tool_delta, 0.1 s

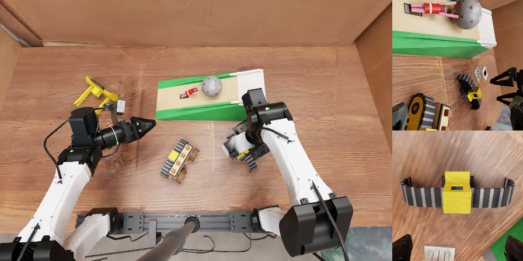R 178 720 201, 3 100 2, -53 0 85, 71. L -156 660 246, 80 39 46, 50 -85 -16, 83. Camera 850, 0 95 33, 100 0 0

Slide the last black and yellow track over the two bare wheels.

R504498515501504500501 L500500500500500500500
